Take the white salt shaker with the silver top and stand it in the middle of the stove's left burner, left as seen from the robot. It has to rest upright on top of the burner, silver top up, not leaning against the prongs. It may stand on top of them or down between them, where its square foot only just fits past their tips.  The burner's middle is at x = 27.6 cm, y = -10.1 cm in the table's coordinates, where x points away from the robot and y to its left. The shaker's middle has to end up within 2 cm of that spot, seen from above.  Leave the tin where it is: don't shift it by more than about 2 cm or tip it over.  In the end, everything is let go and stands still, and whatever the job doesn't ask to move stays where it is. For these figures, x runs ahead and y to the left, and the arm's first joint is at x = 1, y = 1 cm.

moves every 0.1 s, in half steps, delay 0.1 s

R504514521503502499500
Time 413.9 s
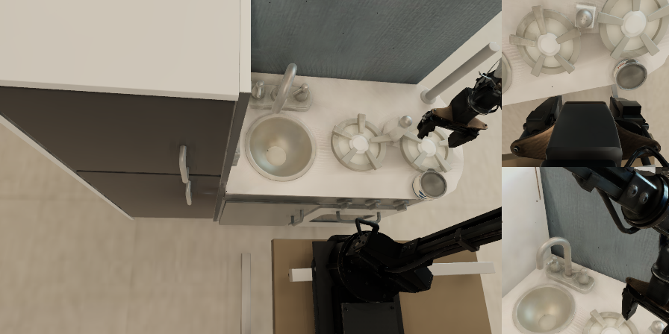C571 R604635309496599490405499530056

R504532544508506498500
R510552562512512495500
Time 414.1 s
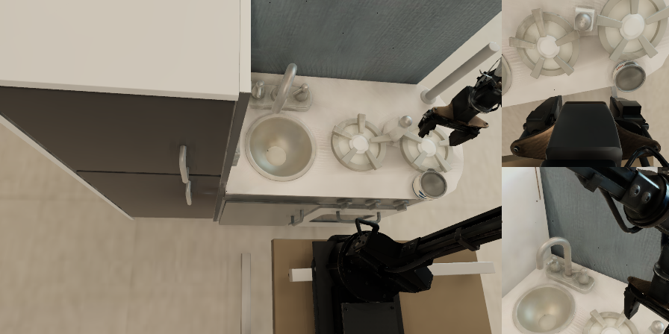C571 R606636311497600491405500530056

R509564575515516495500
R506568571514514497500
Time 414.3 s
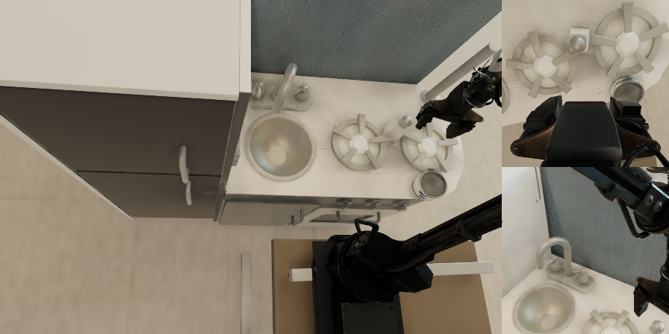C571 R608640318500600497406501535056

R503566562511512497500
R499554541505508499500
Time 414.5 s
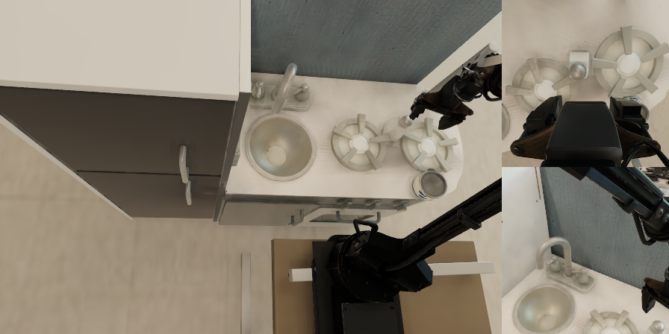C571 R610646325502600502408501539056

R495542527
R494524515
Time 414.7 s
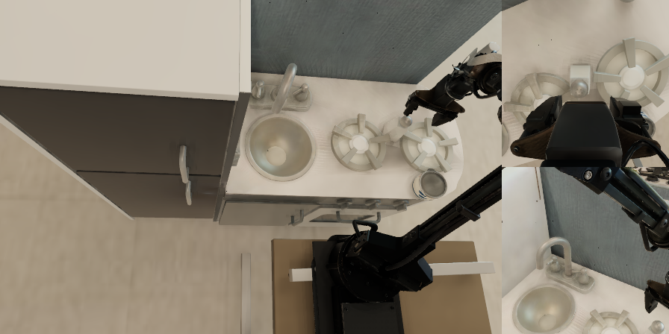C571 R610651328502600504408501540056

R494512506
R493506503
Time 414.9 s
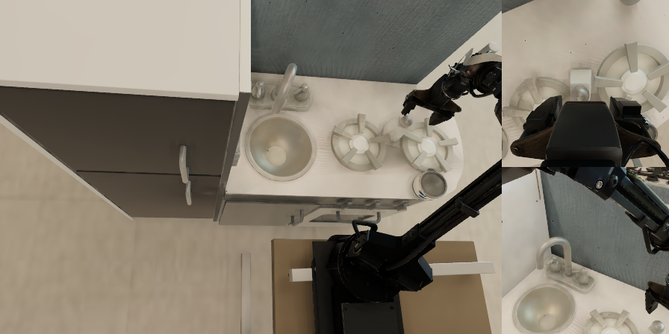C571 R610652329502600503408501540056

R494506506
R493506503
R493506503
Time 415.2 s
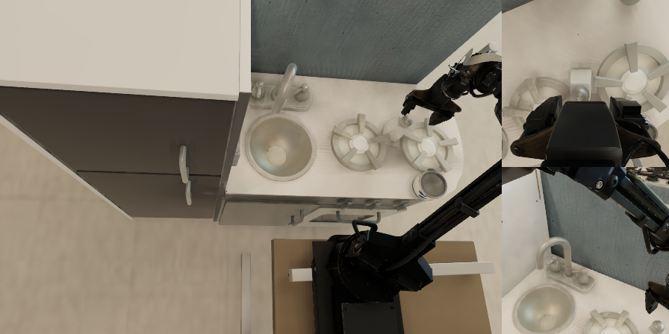C571 R610652329502600503408501540056

R496504502
R499504502
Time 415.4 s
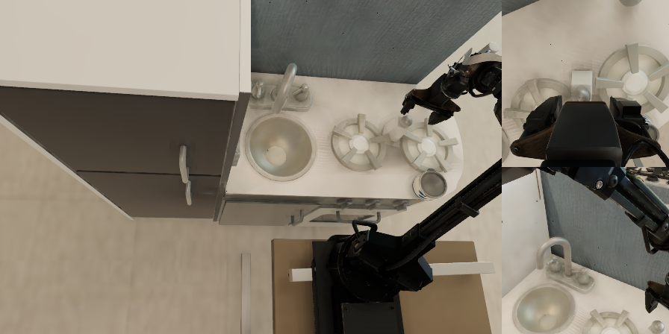C571 R610652330502600504409501541056

R496504500
hold
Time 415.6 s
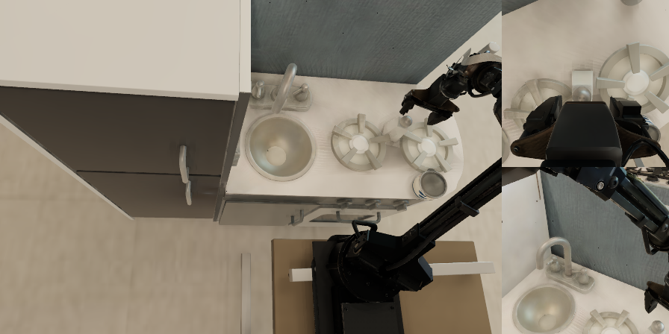C571 R610653330502600504409500541056

hold
hold
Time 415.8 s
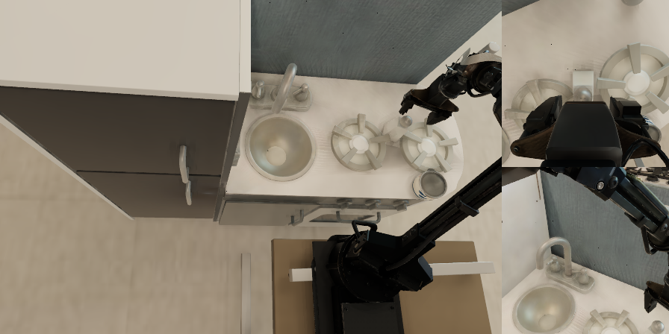C571 R609653330502600504409500541056

hold
R496520495497498501500
R494534490
R491532488496496502500
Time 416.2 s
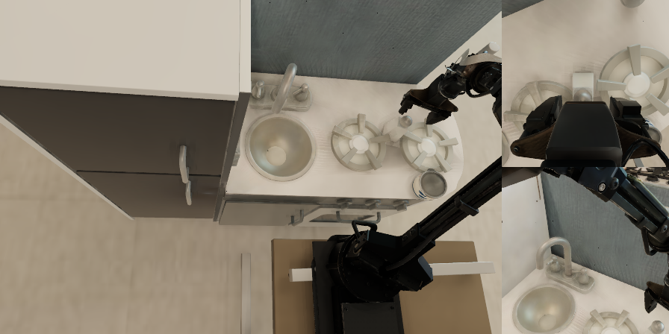C571 R610654330503600505409500541056

R493528489
R497528493
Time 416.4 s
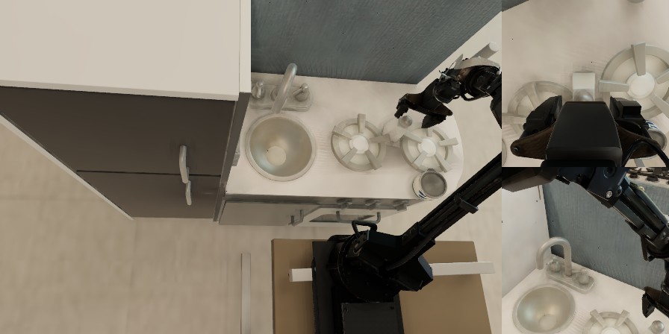C571 R609657330502600504409500541056

R495526492
R493522491
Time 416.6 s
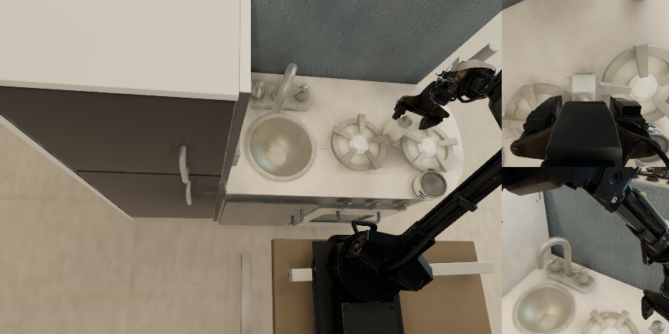C571 R609660330502600504409500541056

R497516493
R499514497
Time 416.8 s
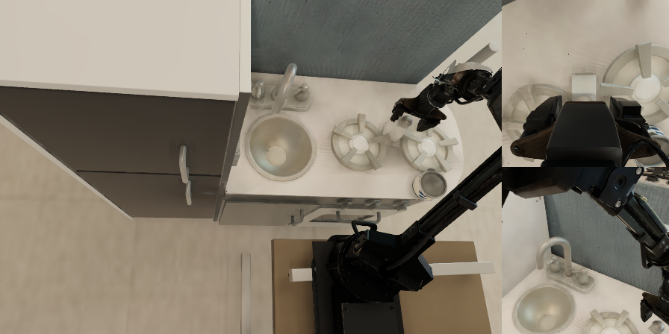C571 R609662330502600504409500541056

R500514500
R500516504
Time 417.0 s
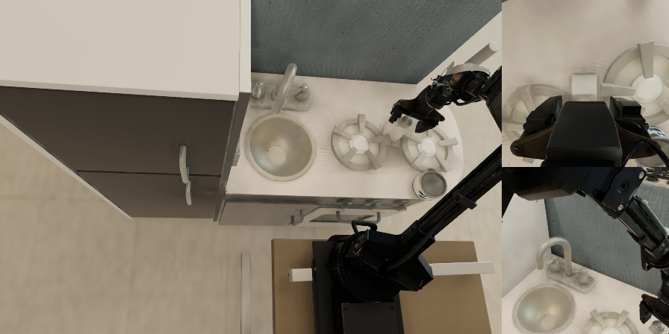C571 R609663329502600503409500541056

R502512504501498498500
R504506505503498499491
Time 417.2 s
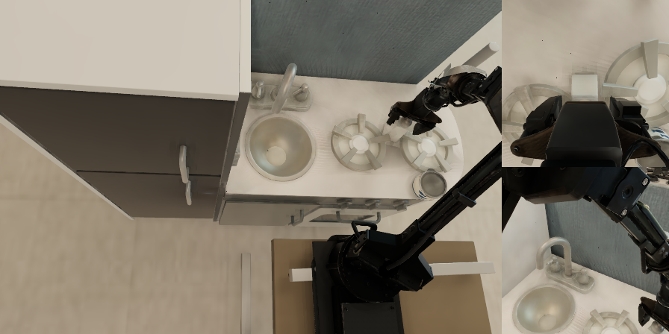C571 R609665329501600503409500541056

R502502501500498500491
R500500500500498500482
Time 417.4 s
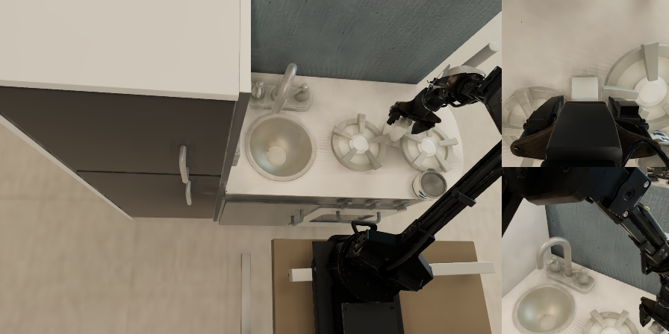C571 R609665329501600504409500541048

R502498501501498498482
R502500501500498500482
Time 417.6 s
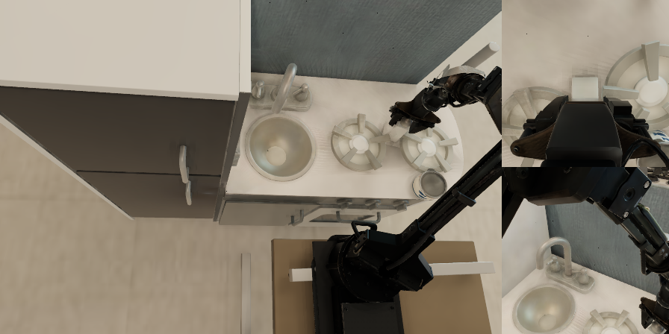C571 R609665329502600504409500541038

R500500500500496500482
R500500500500498500482
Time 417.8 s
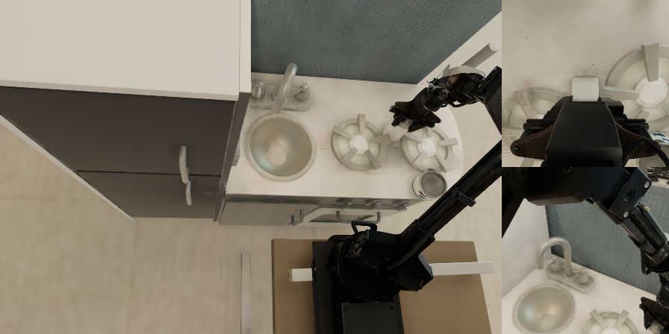C571 R609665330502600504409500541029

R502500501500500500483
R501500498500500500491
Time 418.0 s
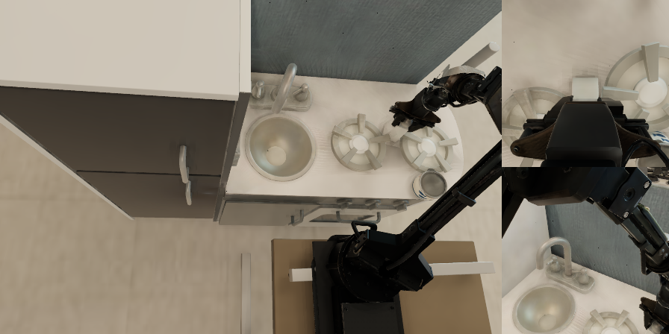C571 R609665330502600504409500541029

R500500500500498500491
R500500500500498500491
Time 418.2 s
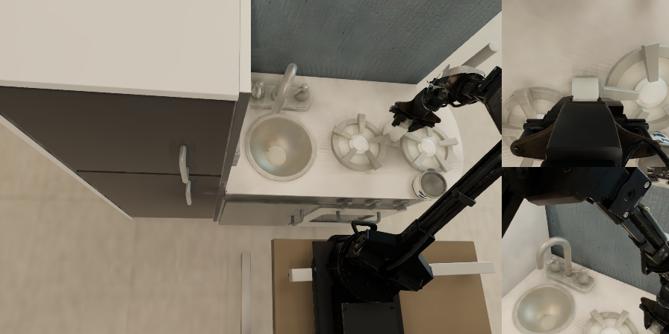C571 R609665330502600504409500540029

hold
hold
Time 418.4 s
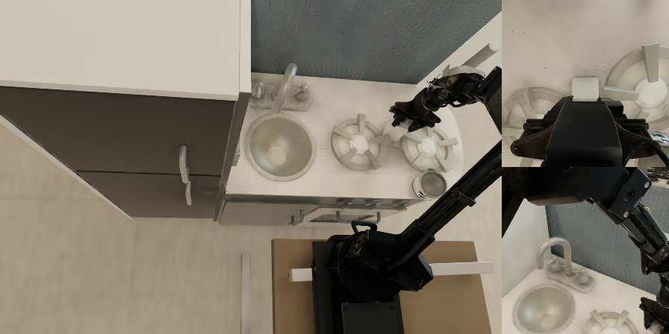C571 R609665330502600504408500540029

hold
R501478503
R501456503
R491440499499504497490
R481426496499508495490
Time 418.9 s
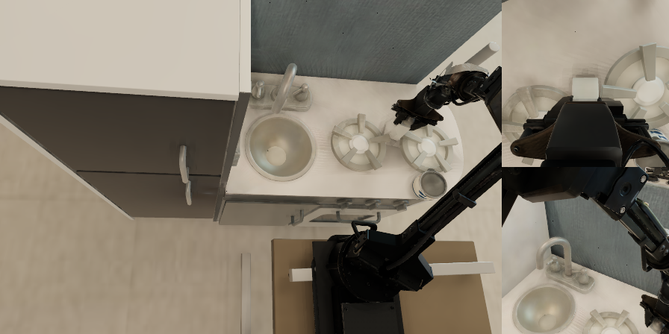C571 R609661330502600504409500540029

R459446487503516490490
R439470478506522485490
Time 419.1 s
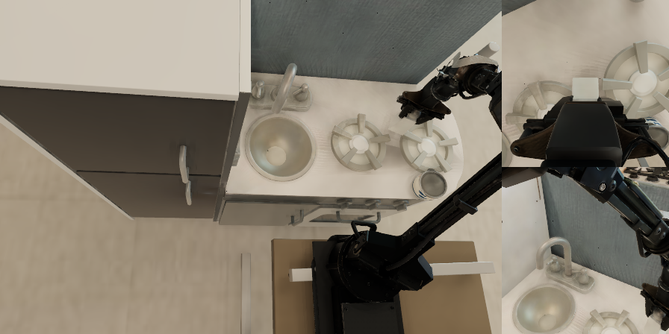C571 R607655329504600504411502545029

R427490470506522485490
R422500470506520485490
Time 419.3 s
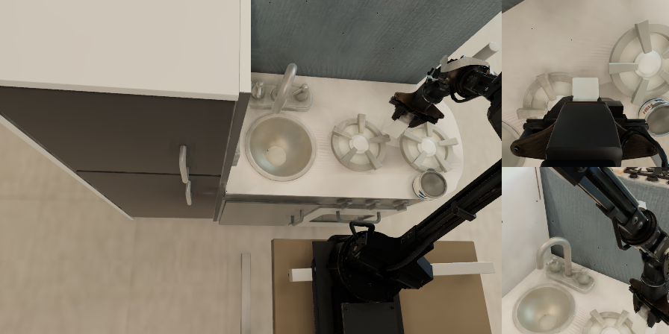C571 R600653327509599505416505554029

R433510472503510490490
R442516477
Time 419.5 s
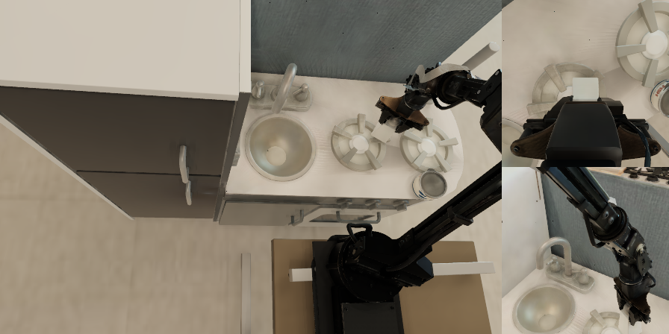C571 R594654324514599506420508560029

R464520483
R479522488498500499490
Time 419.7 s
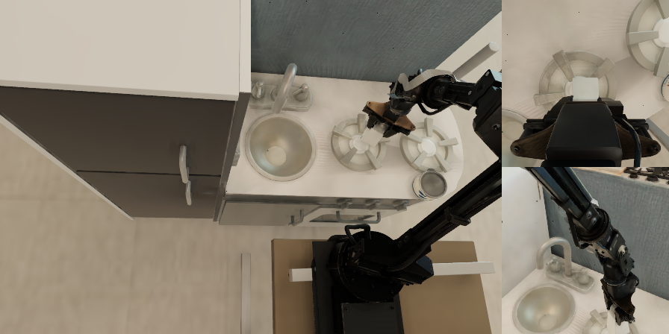C571 R589656322515599506420509560029

R491516492
R496506495
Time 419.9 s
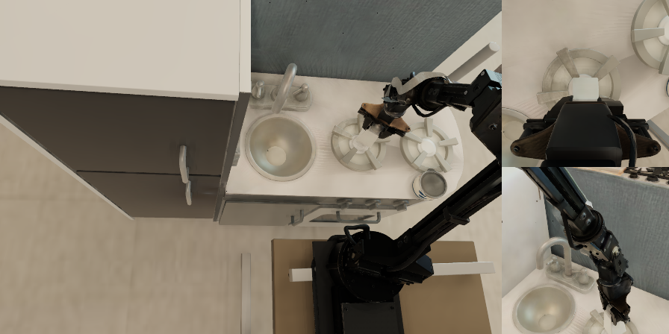C571 R587657322516598507420509560029

R497504493
R499502495
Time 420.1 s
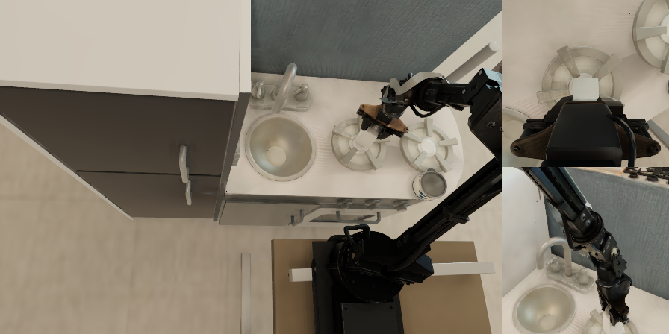C571 R587657322516599507420509560029

hold
R499502497
R499502497
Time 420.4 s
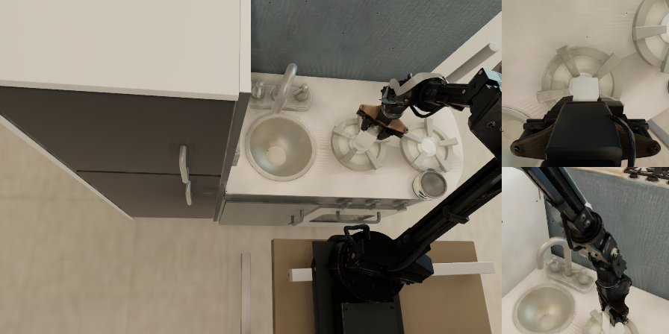C571 R587657321516599506420509560029

hold
hold
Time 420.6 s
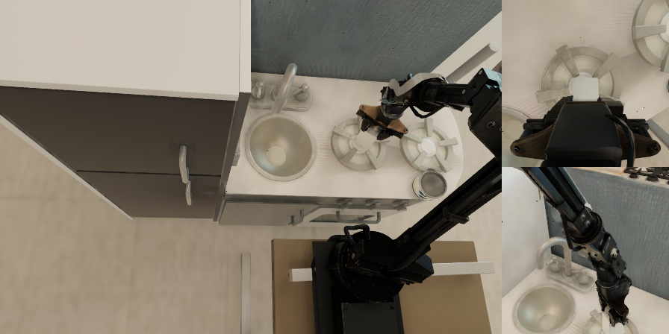C571 R587657321516599506421509560029

R497504498
R497508498
R495512497499498502490
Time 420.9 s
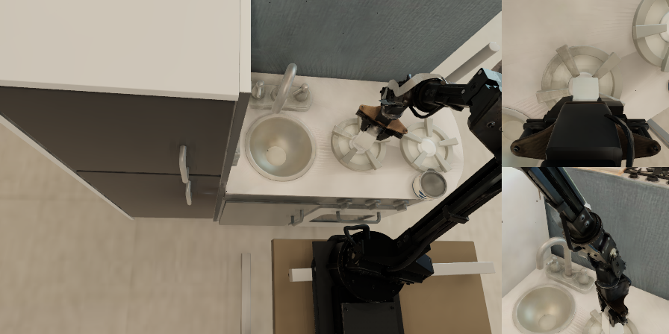C571 R587658321516599506421509560029

R495510497
R493508496
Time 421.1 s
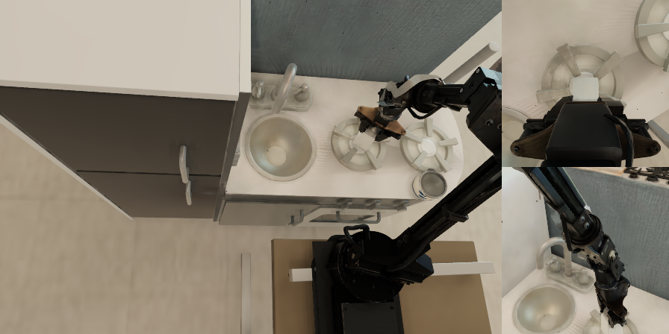C571 R586659321516599506420509560029

R494508499
R494508499
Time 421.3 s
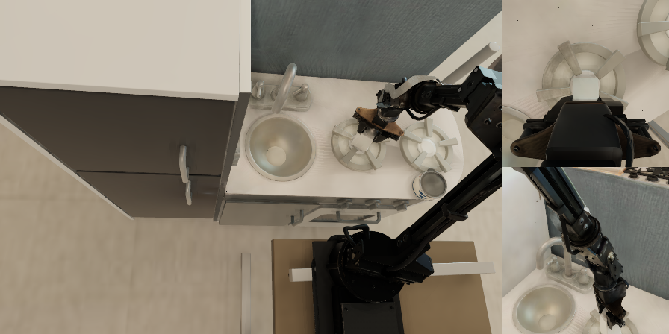C571 R586660321515599506420509559029

R492508498498500503490
R500506500498502508490
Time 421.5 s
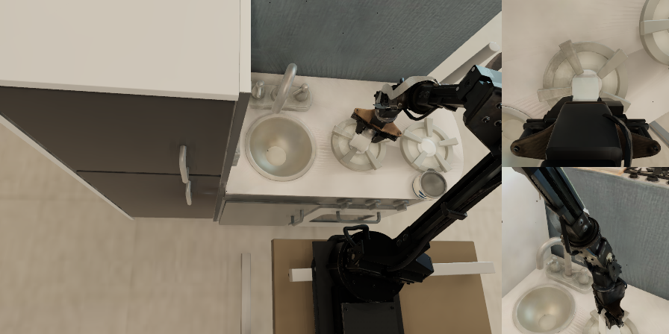C571 R585660321515599506420509559029

R508504502497502510490
R511504504497504510490
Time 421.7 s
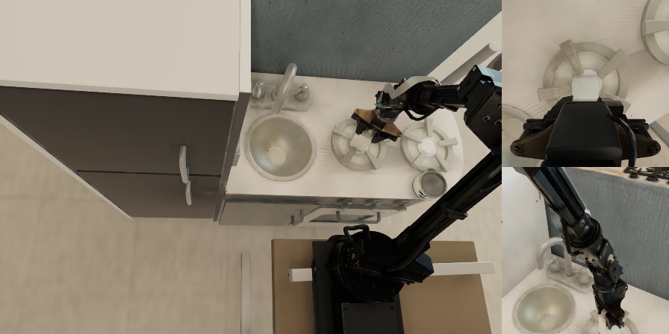C571 R585661321513599506419507559029

R510504503498504508490
R510504503498502511490
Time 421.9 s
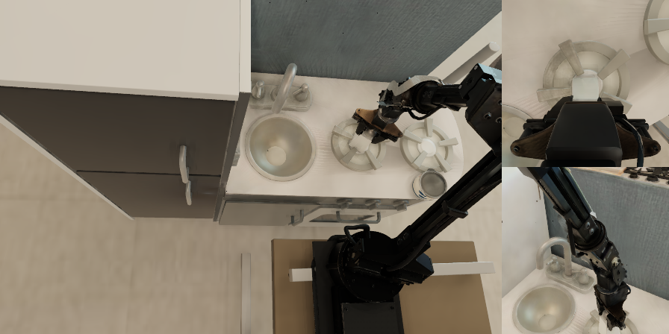C571 R586661321510599505419505559029

R512506503497502512490
R512506503498504511490
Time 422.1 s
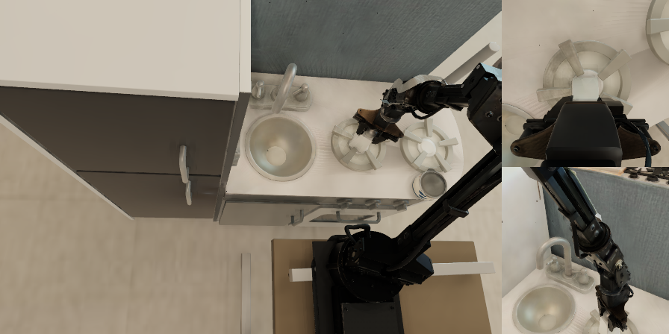C571 R586662321506600504419503559029

R511506502498504508490
R507506504501502503490
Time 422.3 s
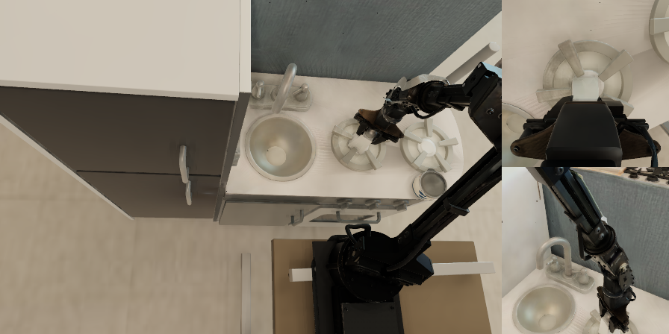C571 R586663321503600504419501559029

R508504507
R507506504
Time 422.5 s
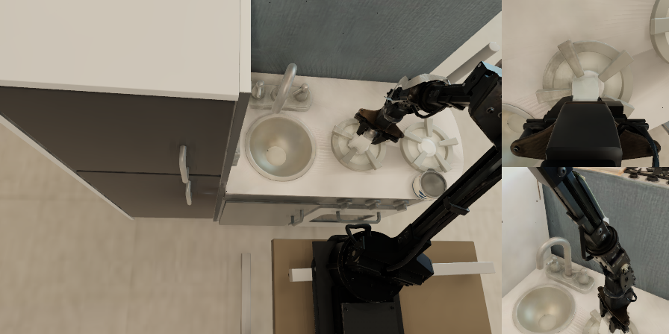C571 R586663321503600503419500559029

R505508503
R505506503
R506506501
R505506503
R505504503
R505504503
R506506501
R500500500
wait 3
R500502500500500500529
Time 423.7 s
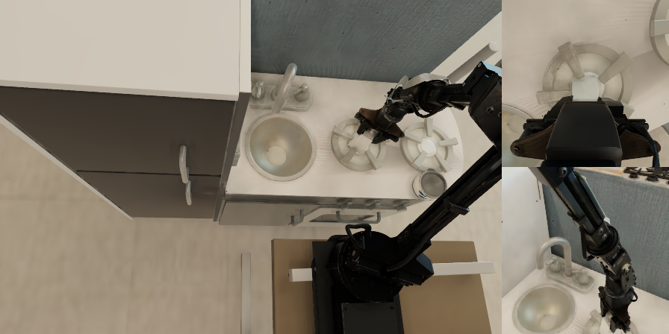C571 R586663321503600504419500559029

R502502501500500500529
R501500498500500500519
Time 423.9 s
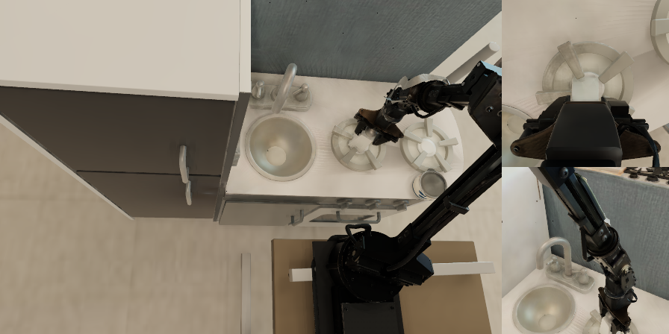C571 R586664321502600503419500559045

R501496503
R501496503
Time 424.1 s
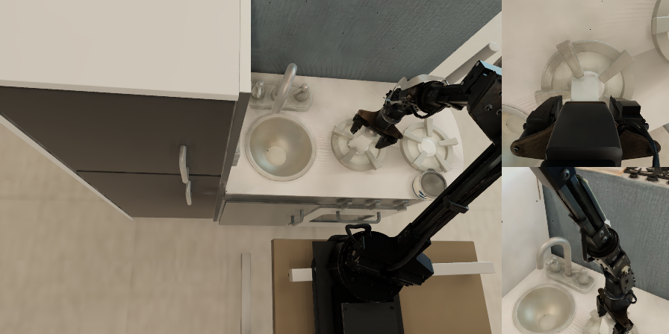C571 R586664321502600503419500559056

R503496502
hold
R498476496
R499452495497498501500
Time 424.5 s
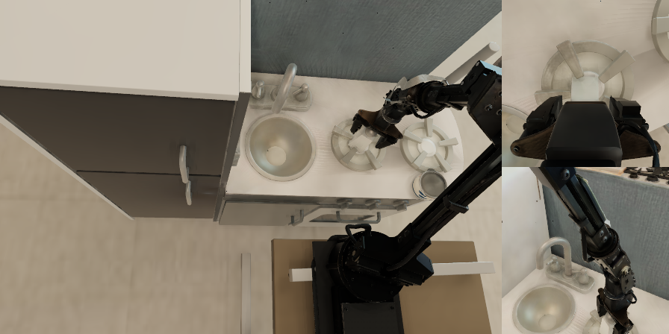C571 R586664321503600503419500559056

R498432492
R497424489
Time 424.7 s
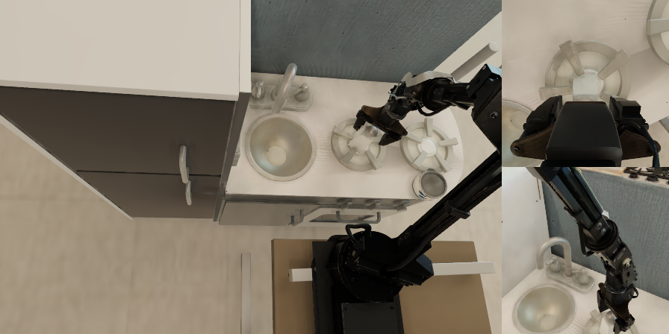C571 R586658321502600503419500559056

R496432484
R493444477
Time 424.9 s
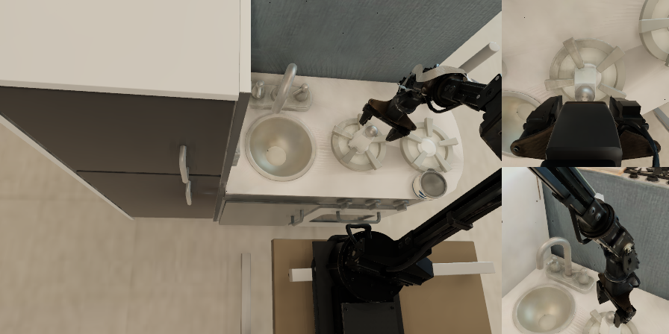C571 R586651320502600503419500559056

R495470481
R498490492
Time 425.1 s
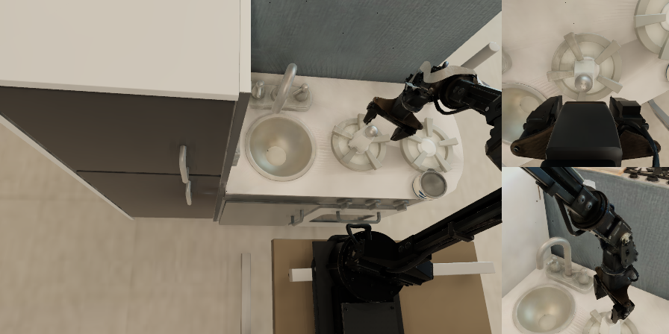C571 R585646319502600504419499559056

R500498493
R500500493
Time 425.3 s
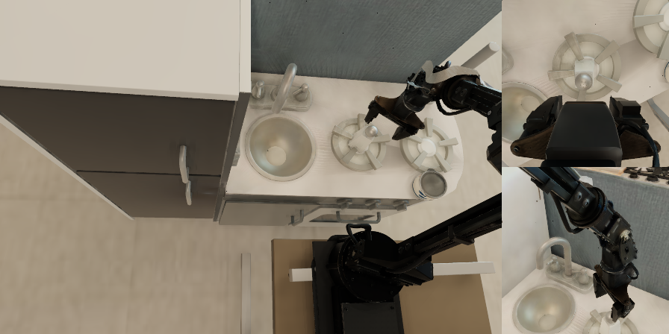C571 R585646319502600504419499559056

R500500493
R498500492
R499500495
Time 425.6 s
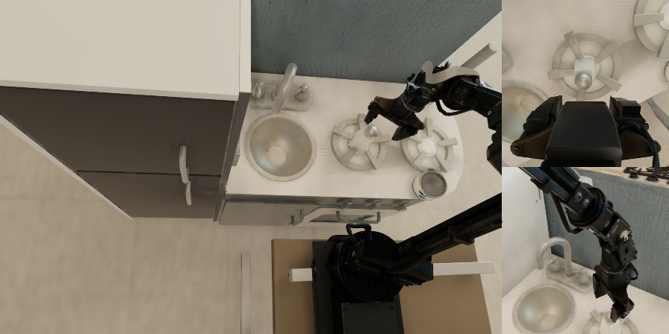C571 R585646318502600504419499559056

hold
hold
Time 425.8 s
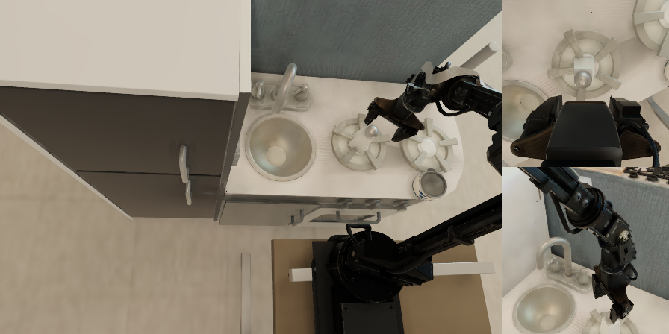C571 R585646318502600503419499559056

hold
hold
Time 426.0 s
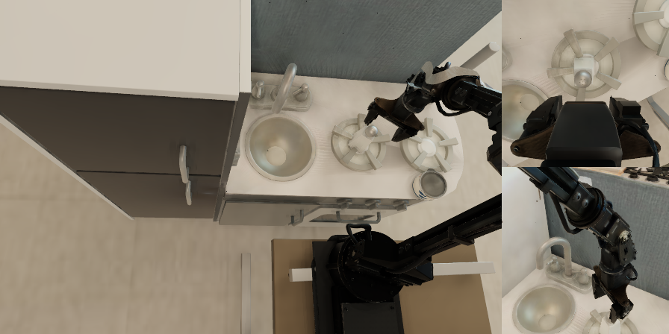C571 R585646318502600503419499559056

hold
hold
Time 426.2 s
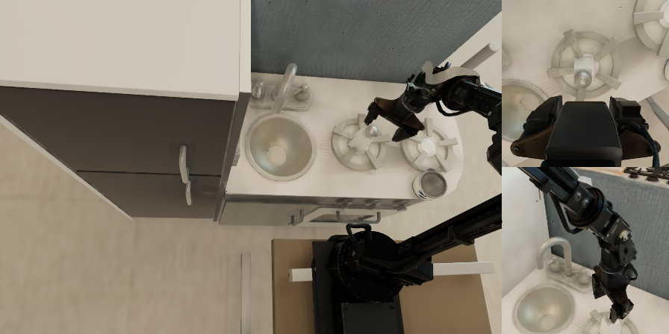C571 R585646318502600503419500559056

hold
hold
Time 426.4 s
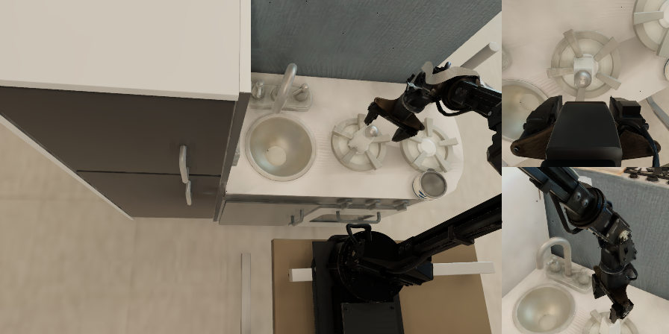C571 R585646318502600503419500559056

hold
hold
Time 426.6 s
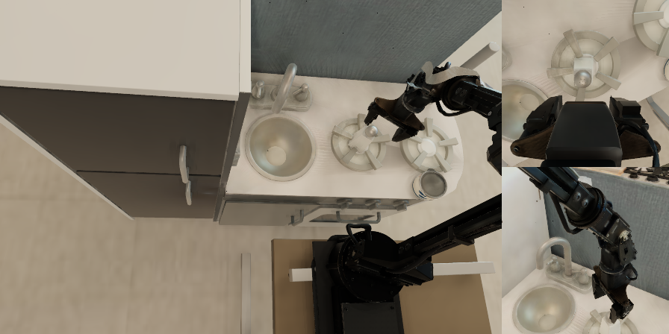C571 R585646318502600503419500559056

hold
hold
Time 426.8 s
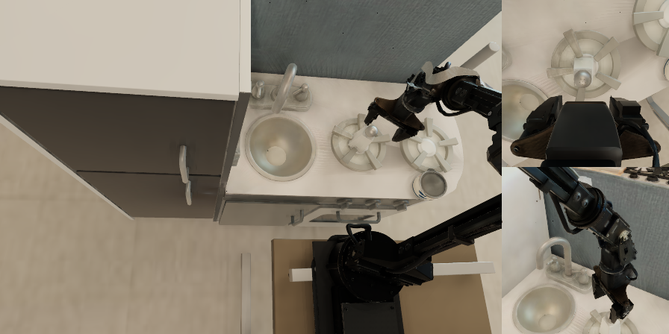C571 R585646318502600503419500559056

done
